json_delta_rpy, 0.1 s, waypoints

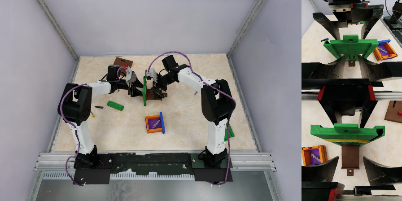R 381 -17 95, 1 75 -66, 100 -3 -2, 86. L 380 44 106, -4 -98 -17, -100 4 0, 44. Camera -108 -19 862, 48 3 -88, 0 -100 -3

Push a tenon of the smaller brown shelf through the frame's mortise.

{"right": {"position": {"x": -1.3, "y": -1.8, "z": 14.3}, "rotation": {"roll": 0.3, "pitch": -0.6, "yaw": -0.5}}, "left": {"position": {"x": -0.9, "y": -0.4, "z": -0.1}, "rotation": {"roll": 0.1, "pitch": -0.1, "yaw": 0.2}, "grip": 0.36}}
